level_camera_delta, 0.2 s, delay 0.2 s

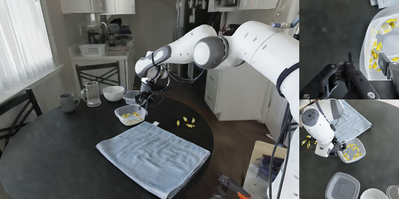R -50 506 1027, -21 98 -4, -82 -20 -53, 47. Camera 562, -1 40 92, 100 2 0

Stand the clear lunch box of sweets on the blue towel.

R496513510501503501453
